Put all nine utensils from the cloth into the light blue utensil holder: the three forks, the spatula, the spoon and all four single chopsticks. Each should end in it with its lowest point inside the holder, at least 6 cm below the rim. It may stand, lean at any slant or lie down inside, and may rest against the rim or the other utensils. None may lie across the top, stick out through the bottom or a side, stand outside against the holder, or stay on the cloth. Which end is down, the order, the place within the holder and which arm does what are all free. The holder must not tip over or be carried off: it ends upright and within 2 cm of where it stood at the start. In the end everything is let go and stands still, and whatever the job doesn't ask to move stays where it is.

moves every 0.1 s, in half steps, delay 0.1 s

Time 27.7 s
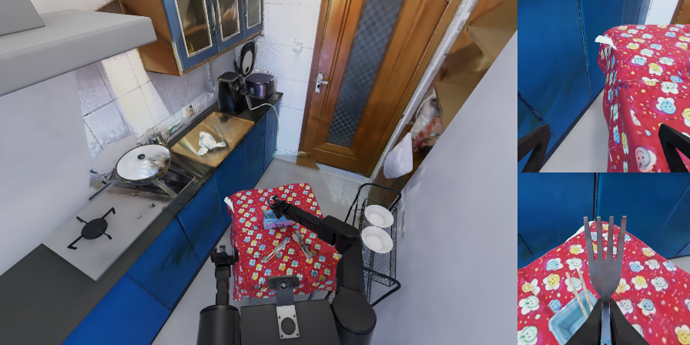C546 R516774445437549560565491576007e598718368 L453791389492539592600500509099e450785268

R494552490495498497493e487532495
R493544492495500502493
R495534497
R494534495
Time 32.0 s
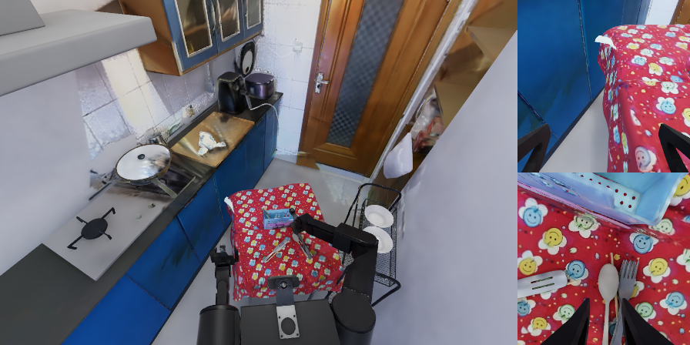C546 R555795415489598518590502543029e615718360 L453791389492539592600500509099e450785268

R551524470481512488500
R550530472484512487500
R540522484488508492500
R530524493492506494500
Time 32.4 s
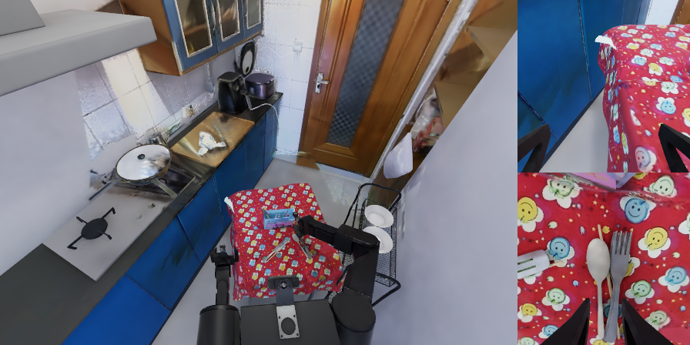C546 R561799410495600508592501538029e616719359 L453791389492539592600500509099e450785268

R525526499496506495500
R518532496493506496500
R515530492493504496500
R507522499
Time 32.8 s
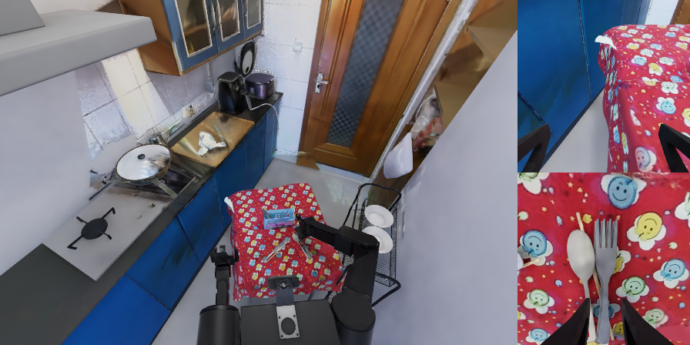C546 R566804409498600504594500534029e616720359 L453791389492539592600500509099e450785268

R501516498496500498500
R501516498496502498500
R501518498496502498500
R502518496495502497500
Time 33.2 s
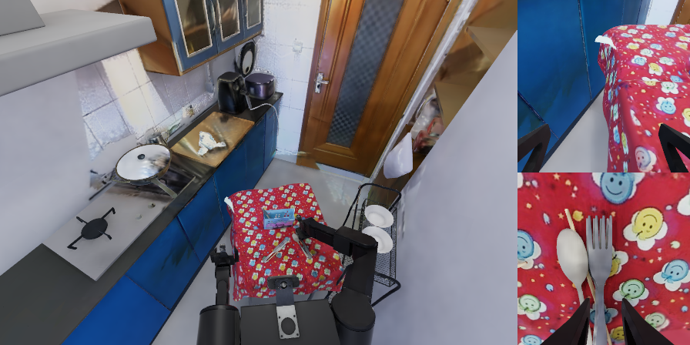C546 R566806409499600503594500533029e615722359 L453791389492539592600500509099e450785268

R500514496
R498506499e497512496
Re500510496
R496502503
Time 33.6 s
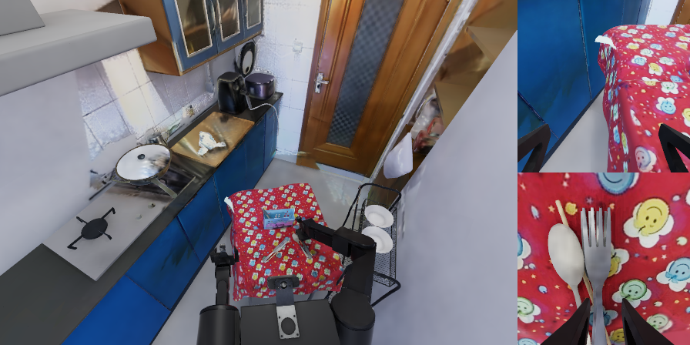C546 R567809408501600500594499533029e614723359 L453791389492539592600500509099e450785268

R495498504
R495496504
R497496505
R497496505
R498498504
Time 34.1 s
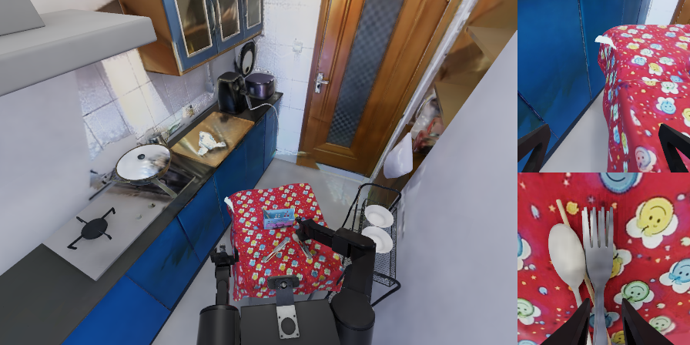C546 R566809408501600500594499533029e614724359 L453791389492539592600500509099e450785268

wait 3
R498508499
R495518497
R495520497
R497522492
R504520493
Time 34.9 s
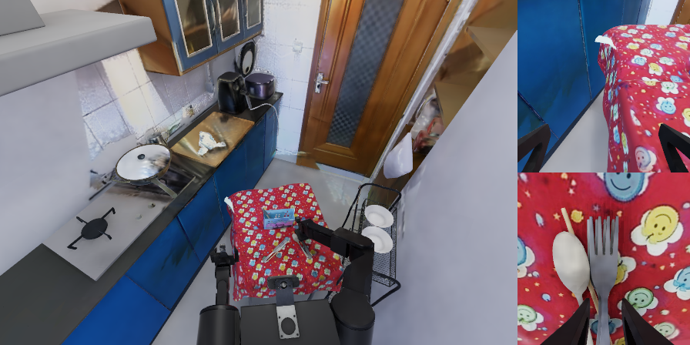C546 R565810409500600501594500533029e612725359 L453791389492539592600500509099e450785268

R505518494
R504516493
R503514490
R502512492498500499471
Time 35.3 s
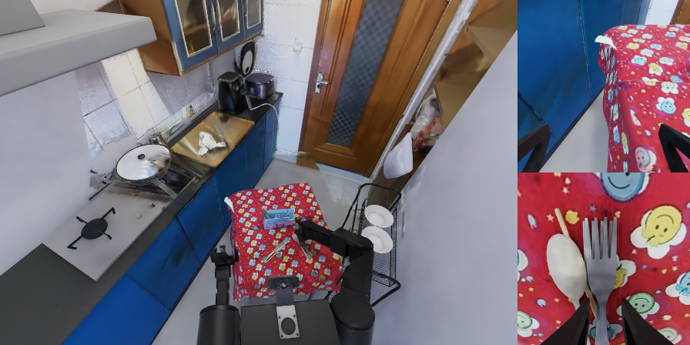C546 R566812409500600501595500533029e612725359 L453791389492539592600500509099e450785268

R504510493498500499471
R504510493498500499485
R504510493498500499492
R504510493498500499492
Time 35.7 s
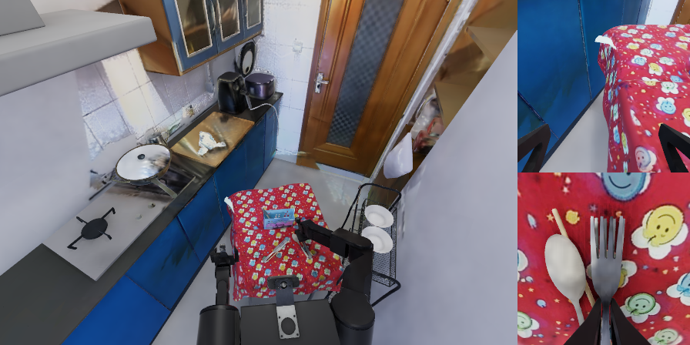C546 R565812409500600501595500533008e612726359 L453791389492539592600500509099e450785268

R504510493500500500492
R507504495
R515498497
R517482497
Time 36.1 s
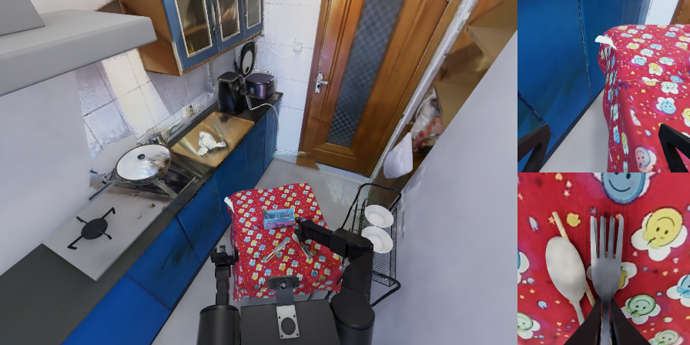C546 R565812409499600501594500533008e613725359 L453791389492539592600500509099e450785268

R518468500
R518434505511496505492
R510406507523492512492
R503380513531486518492
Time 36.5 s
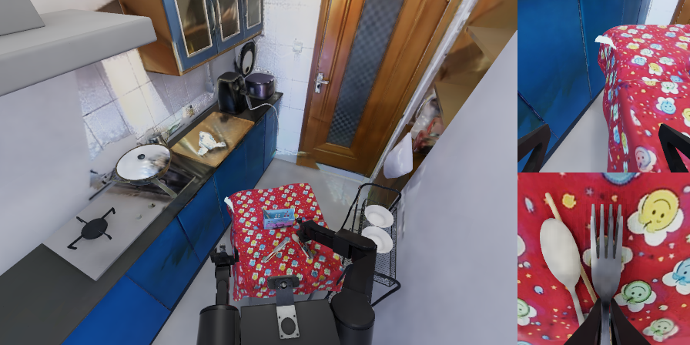C546 R568807406498600504594501535008e618723356 L453791389492539592600500509099e450785268

R494368515536484523492e577458454
R494410508523488512492e548478468
R494458499508496506492
R495488497
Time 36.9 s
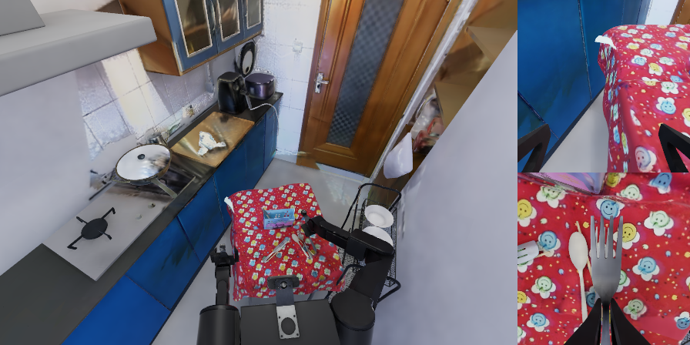C546 R569790410488597520592503540008e628718351 L453791389492539592600500509099e450785268

R495490497
R495492497
R495490497
R496492498
R498492499
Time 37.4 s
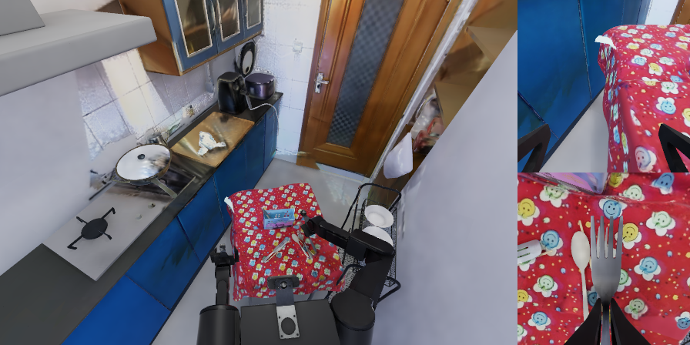C546 R568790409488597520591503541008e628718351 L453791389492539592600500509099e450785268

R499494502
hold
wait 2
R484486510511496505492
R468472519519492512492
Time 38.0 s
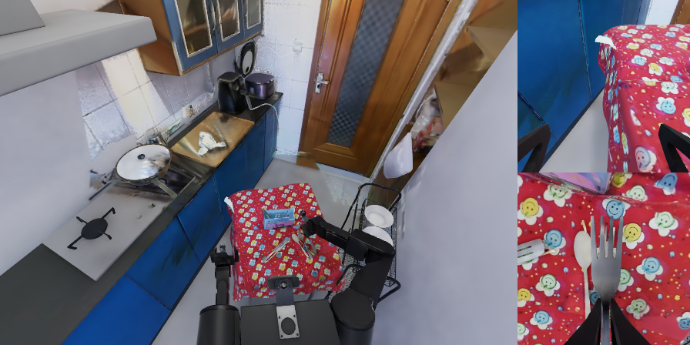C546 R566789410486597522591504542008e628718351 L453791389492539592600500509099e450785268

R452458523524486515492
R446448531529486517492
R440446530531486518492
R439446532531484518492
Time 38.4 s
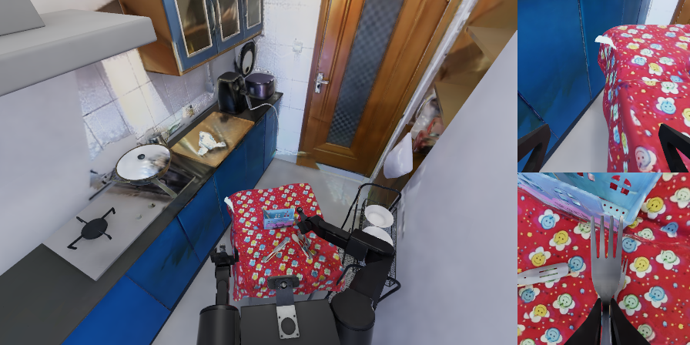C546 R557780416473588539586504551008e628718351 L453791389492539592600500509099e450785268

R435448530528484519492
R433448531530484520492
R426448530530484520492e482522509
R431448530528486519492e479524510
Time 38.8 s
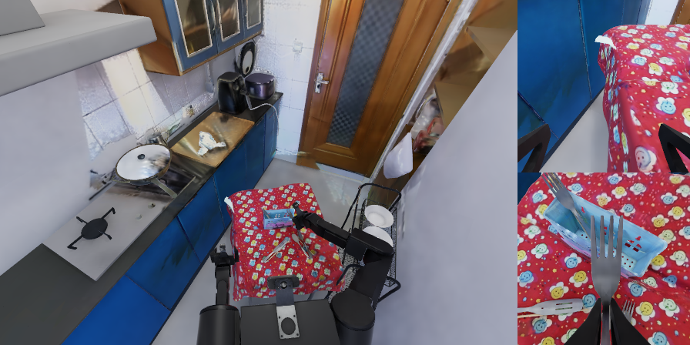C546 R545769423457573554579501561008e627719351 L453791389492539592600500509099e450785268

R431456530528484521492
R436462532528486519492
R449472543526492515493
R449478546522492514493
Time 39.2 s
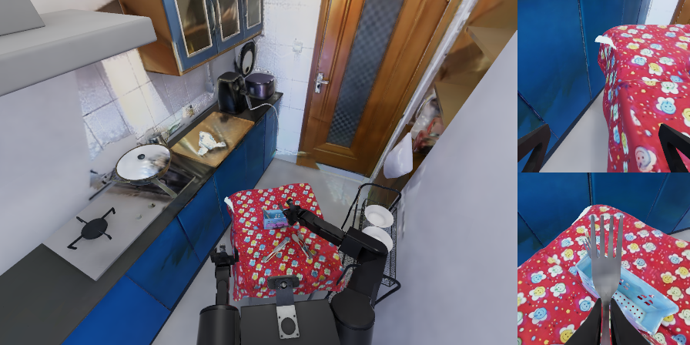C546 R531758428440552561570498571008e622722354 L453791389492539592600500509099e450785268

R460488538515494510493
R465488547513496509493
R461488559517496511493
R454488568518496509493
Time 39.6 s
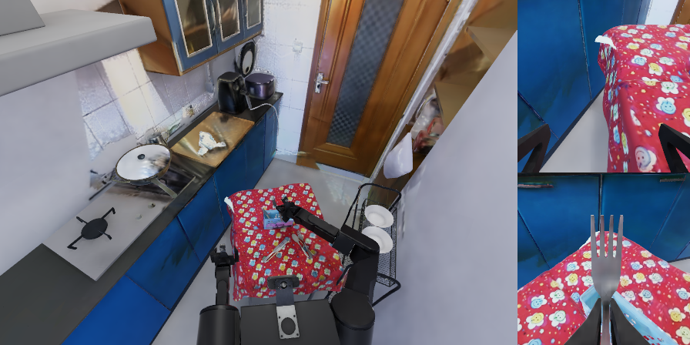C546 R522756434432539562566495575008e616724358 L453791389492539592600500509099e450785268

R473488549511500505493
R485514546509502505493e461516514
R481540546511498505493e452528514
R483552545504502505493
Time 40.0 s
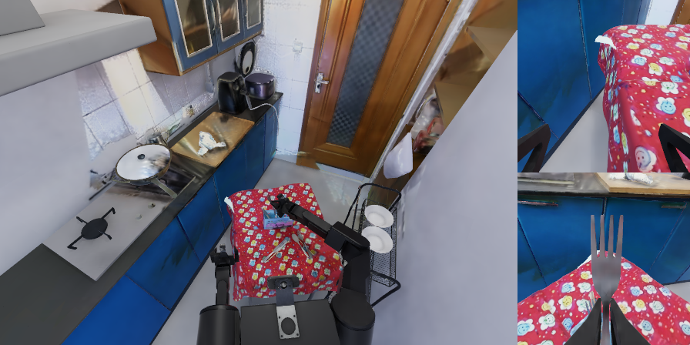C546 R516754443427528563563490577008e608726361 L453791389492539592600500509099e450785268

R493578519
R512586508
R516590504496504495493
R506568501496502495493
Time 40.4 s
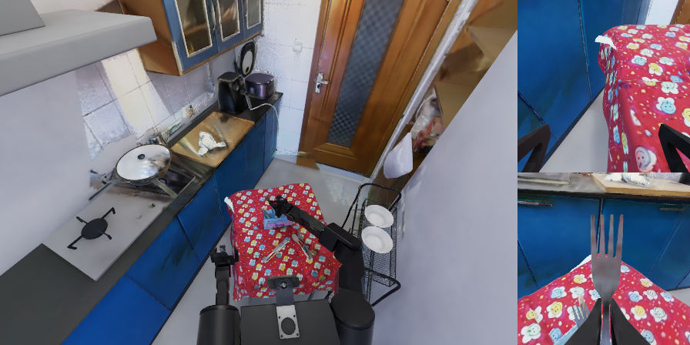C546 R516766445428527564564490577008e603730362 L453791389492539592600500509099e450785268

R498550499
R499542502
R501550498
R502554496
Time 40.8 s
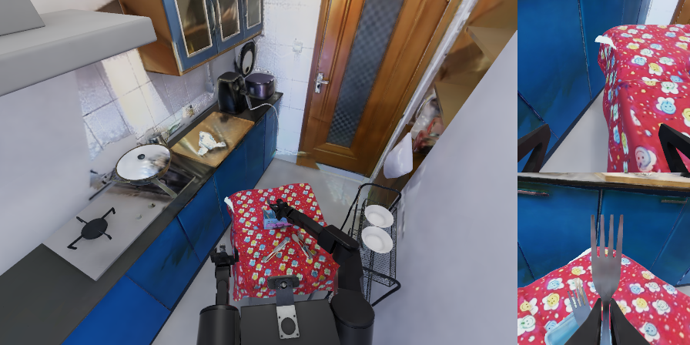C546 R516772445428527564563490577008e601732362 L453791389492539592600500509099e450785268

R499544497
R500534500
R499532497
R499534497e489520495
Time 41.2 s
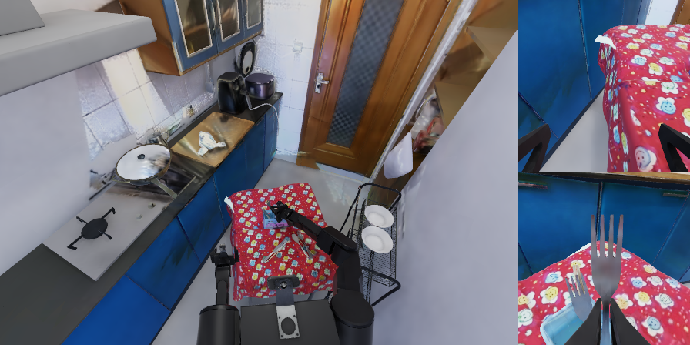C546 R517776445428527564564490577008e599734362 L453791389492539592600500509099e450785268

R497536496
R498530499
R501516503497502501514
R501512503498502499509
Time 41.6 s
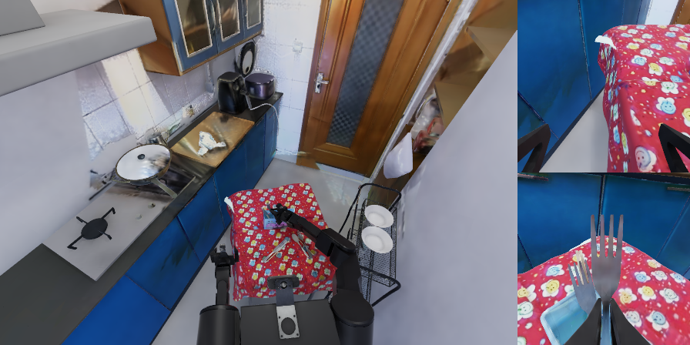C546 R517780444428529563563490577009e598736361 L453791389492539592600500509099e450785268

R499510502500502500506
R499510502
R498512499
R498512499
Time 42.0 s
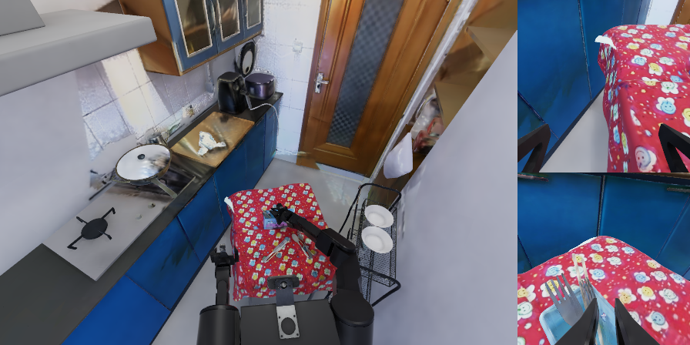C546 R517780444427528563563490577016e598736361 L453791389492539592600500509099e450785268

R498510499497502501514
R500506500497502501514
R501502503500500500508
hold
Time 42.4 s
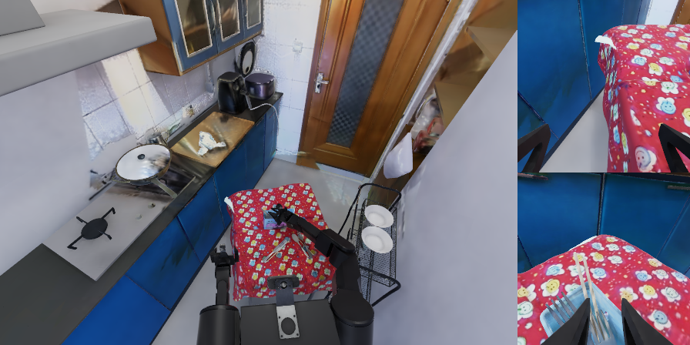C546 R516782444428529563563490577029e598737361 L453791389492539592600500509099e450785268

hold
hold
R496498498
hold
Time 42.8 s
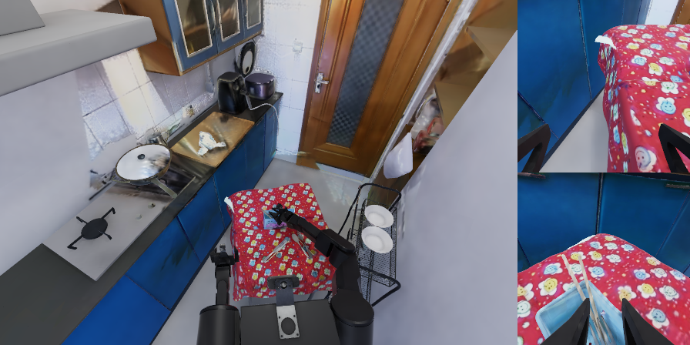C546 R517782445428529563564490577029e598737361 L453791389492539592600500509099e450785268

hold
R498496499
hold
R498496499
hold
R512484490491504495500
R525472481482510491500
R535448466480510490500
R552448464478512486500
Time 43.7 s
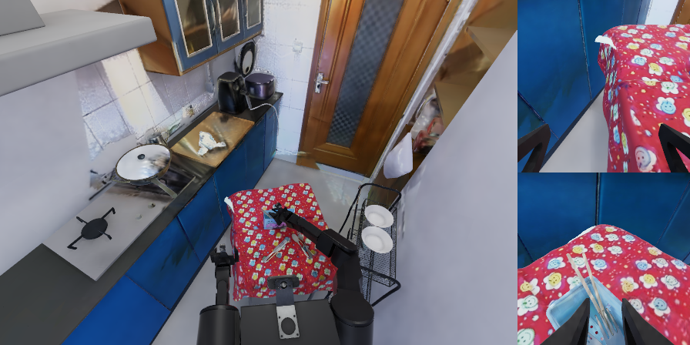C546 R520780441435543563568495573029e603735359 L453791389492539592600500509099e450785268

R550456460477510488500
R542468458477510488500
R544478462478512486500
R549482467478512486500
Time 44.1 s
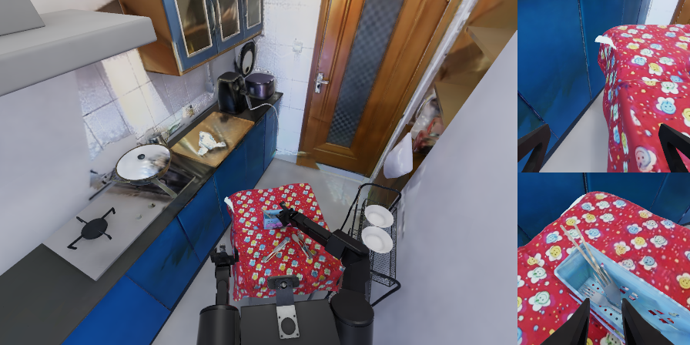C546 R529779433448563558575501566029e612732356 L453791389492539592600500509099e450785268

R554486469476512485500
R556488470476512485500
R556488470476512485500e527488487
R554492469477514484500e524490488
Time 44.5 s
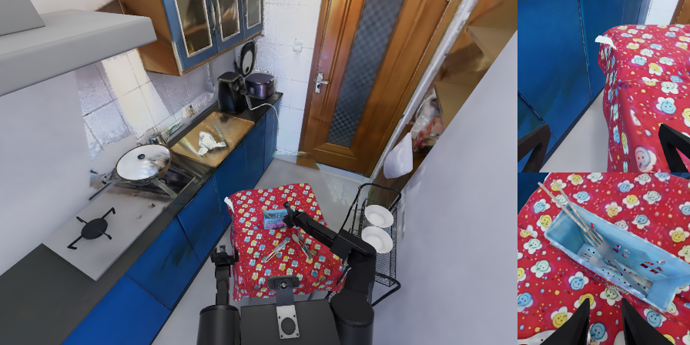C546 R540780425462580546581505558029e617730354 L453791389492539592600500509099e450785268

R553494471478516486500
R557502464474512485500
R560500466472514484496
R558496469475514483500
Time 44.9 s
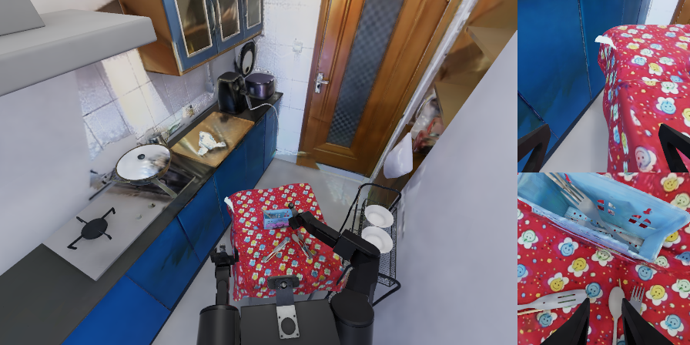C546 R550781418476592532588506547028e620728353 L453791389492539592600500509099e450785268

R554496469477512484500
R557500468475514483500
R558506471475514483500
R550506476479512485500
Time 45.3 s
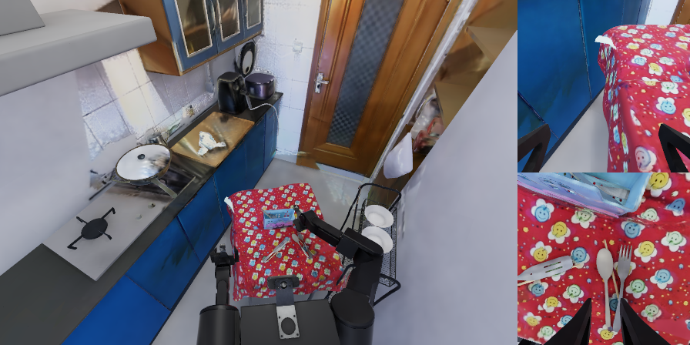C546 R559783411490598515592504538026e621724354 L453791389492539592600500509099e450785268

R541506485484510487500
R532514494490508493500e504468509
R529520504494508495500e501468512
R537516508497506489500
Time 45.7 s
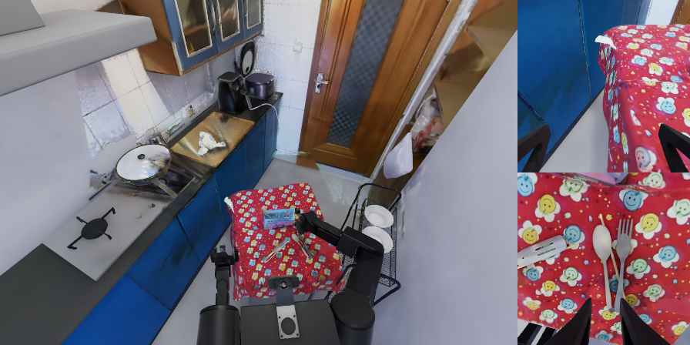C546 R561786407495600505594503535026e621722355 L453791389492539592600500509099e450785268

R531516505495508493500
R523514503496506494500
R519514503496506495500e495480509
R515516501496506495500e495478511
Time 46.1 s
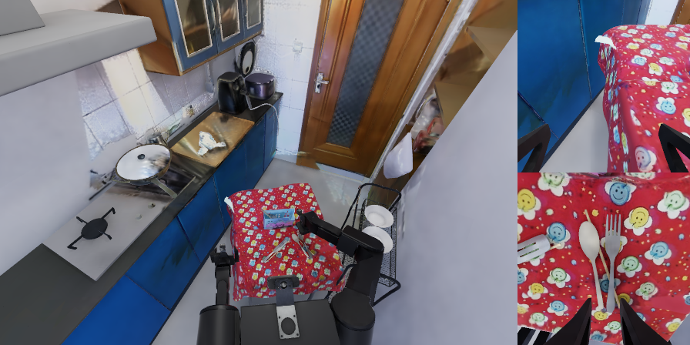C546 R564790407497600501595503532026e620720356 L453791389492539592600500509099e450785268

R520510508499504493500
R512506506
R506502505
R504500505e496488507
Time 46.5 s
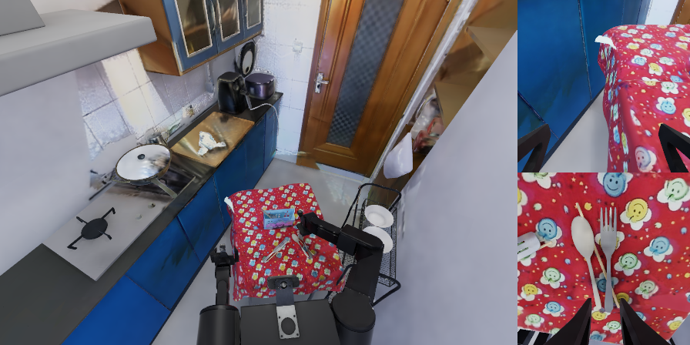C546 R566791407499600501595501530026e620718357 L453791389492539592600500509099e450785268

R504500505e496488507
R508496506
R504494509
R504496506
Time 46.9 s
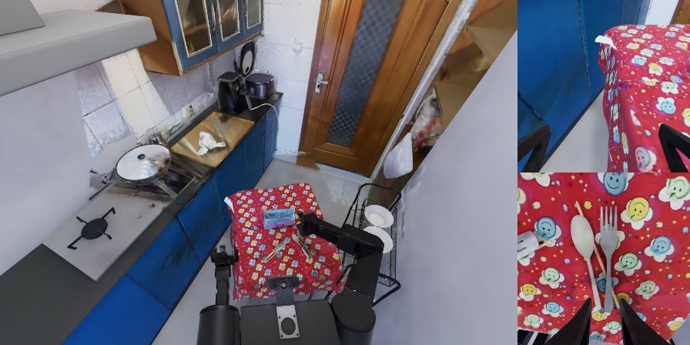C546 R566792407499600500595500531026e619717358 L453791389492539592600500509099e450785268

R502496505
hold
hold
hold
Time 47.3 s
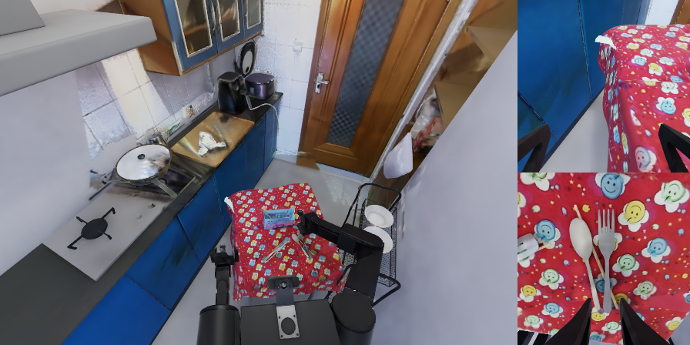C546 R566791408500600501595500530026e619717358 L453791389492539592600500509099e450785268

hold
R500520500
R500538500
R501558494
R501566485494500499500
R504564479492502498500
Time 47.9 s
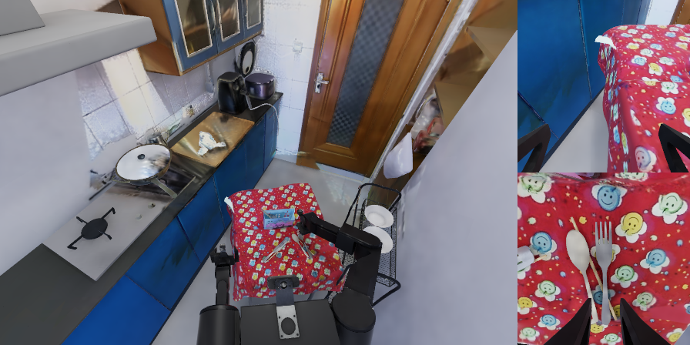C546 R566797410499600503595500530026e618719358 L453791389492539592600500509099e450785268

R503540486
R499532488
R498534490
R498538486
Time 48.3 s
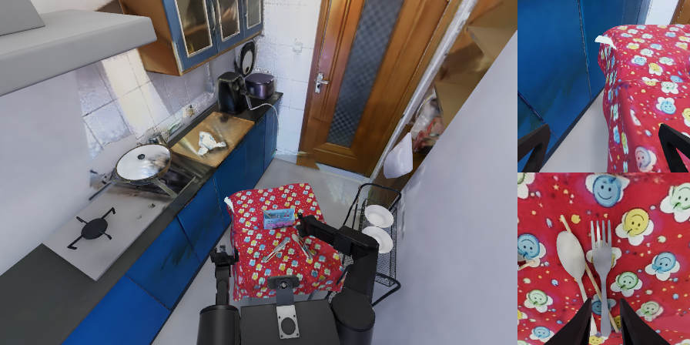C546 R566802410500600503596500529026e616722358 L453791389492539592600500509099e450785268

R499536484
R501532485
R501532485
R499532484
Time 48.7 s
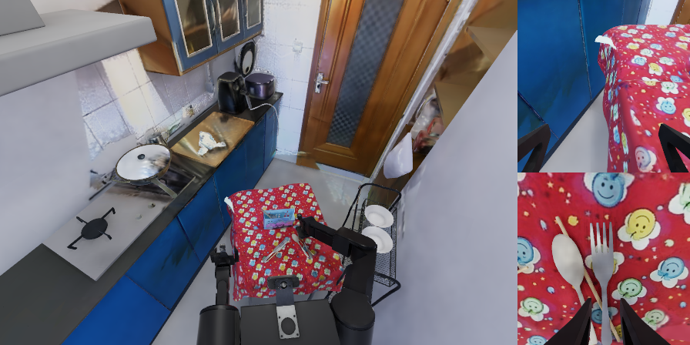C546 R566805410500600502596500529026e615724358 L453791389492539592600500509099e450785268

R501530485
R498524486
R500518487
R498516486
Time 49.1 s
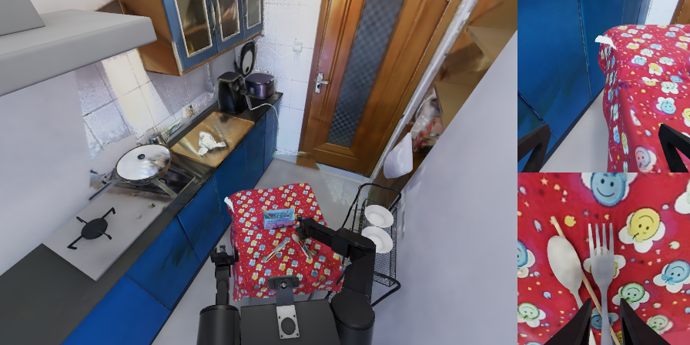C546 R566807410500600502596500528026e614725358 L453791389492539592600500509099e450785268

R498516486
R498516486
R498516486
R499514488
R500506496
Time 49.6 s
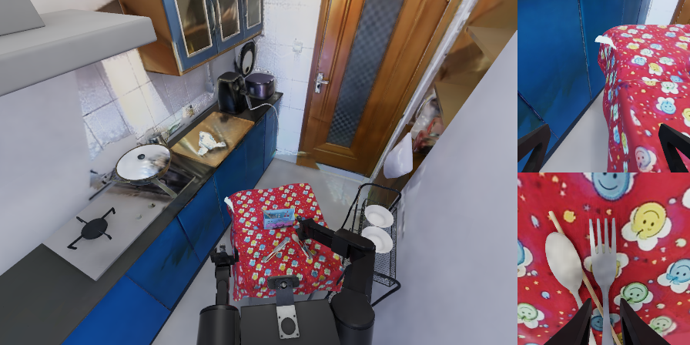C546 R566809408500600501596500529026e614726358 L453791389492539592600500509099e450785268

hold
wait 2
R503508495500496500500
R505514489500492500500
R508516488
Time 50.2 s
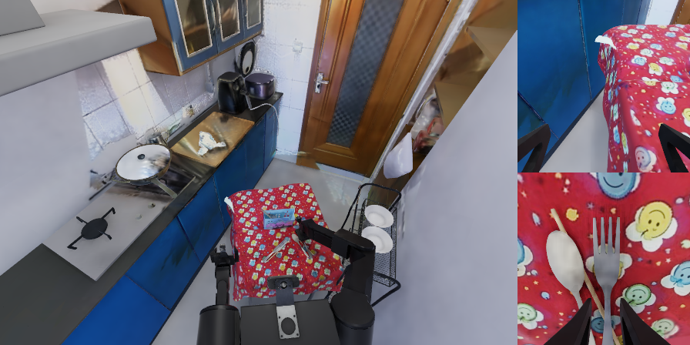C546 R566810408499600501595500532026e614726358 L453791389492539592600500509099e450785268

R510514494
R511508501
R508508502
R504508502
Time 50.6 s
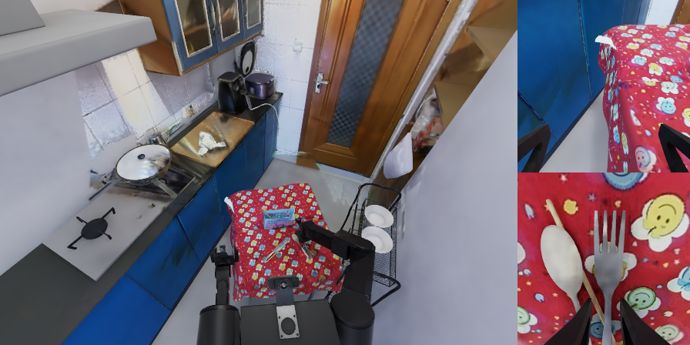C546 R567812407500600501595500532026e614727358 L453791389492539592600500509099e450785268

R500508500
R500506500500502500474
R500506500500502500474
R505506498498502499489
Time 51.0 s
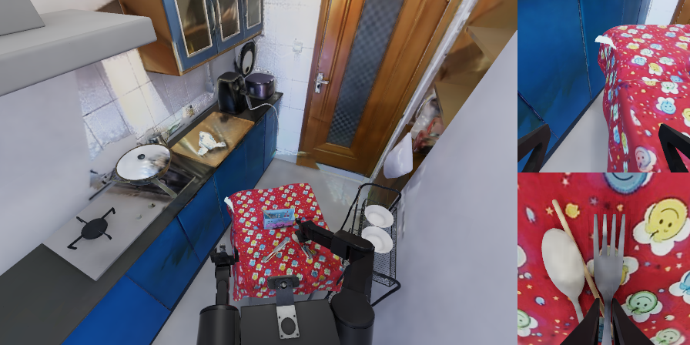C546 R565812408499600501594500533007e613727358 L453791389492539592600500509099e450785268

R508506497498502499493
R508506497498502499493
R508506497498502499493
R512500499
R515496501
R517480502
R519466503
R512434508512496506493
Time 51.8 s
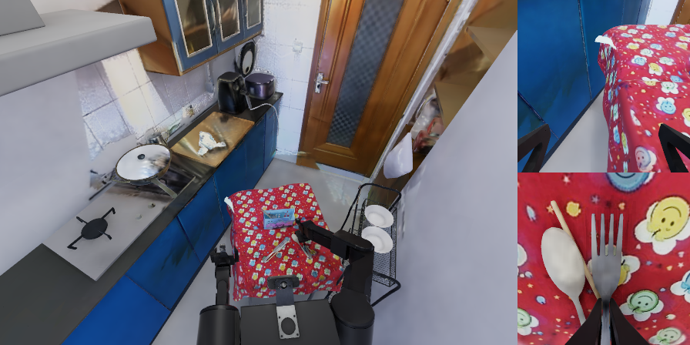C546 R566812407500600499594500533007e615726357 L453791389492539592600500509099e450785268

R506404514525492513493
R493380519532486516493
R476374521535484520493
R478414513521488515493e536482478
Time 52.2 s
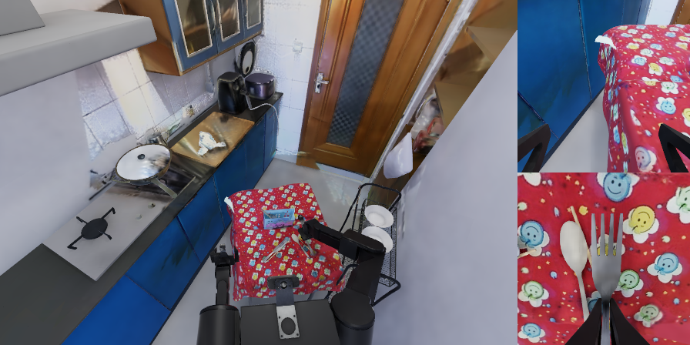C546 R565796408491598515592502540007e622722354 L453791389492539592600500509099e450785268

R493456505508496506493e518496487
R501482503
R504494493
R504494493
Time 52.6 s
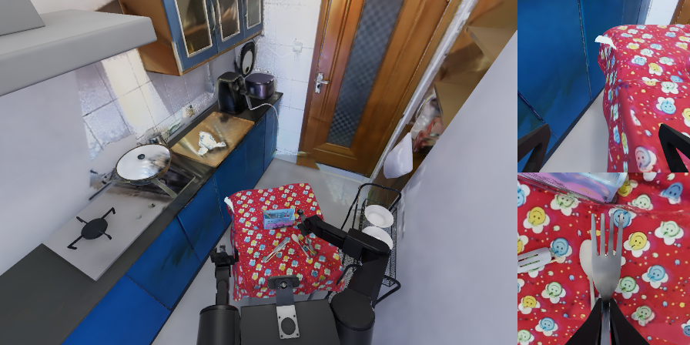C546 R564790411488597520591503541007e625720352 L453791389492539592600500509099e450785268

R504494493
R507496495
R506498496
hold
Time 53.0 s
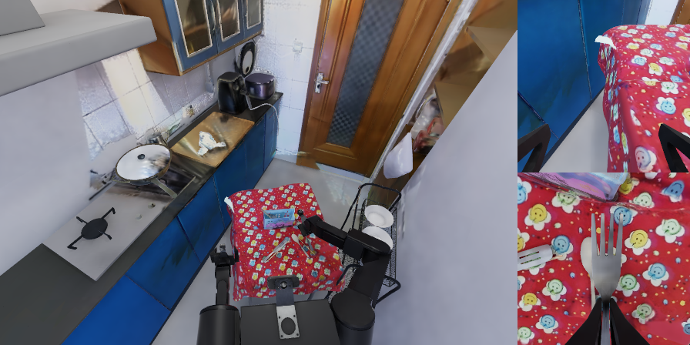C546 R564790410487597520591503542007e626720352 L453791389492539592600500509099e450785268

hold
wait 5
R484486510509494505493
R469472518520490510493
R453456525526488515493
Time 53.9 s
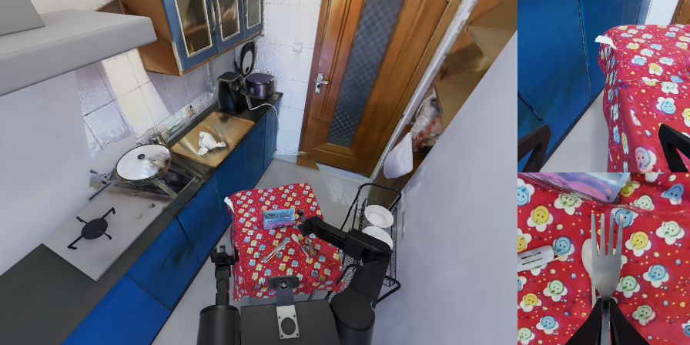C546 R562788411484595525590503544007e626719352 L453791389492539592600500509099e450785268

R447446529528486519493
R443444532531484518493
R443446532531484518493
R440448530530484520493
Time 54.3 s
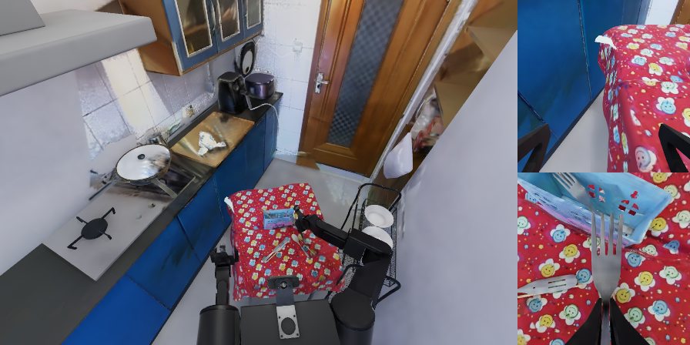C546 R552777417469585542584504554007e627719351 L453791389492539592600500509099e450785268

R438446529530484520493
R436448528528484519493
R428446526530482520493e479522510
R425448531530482520493e473524513
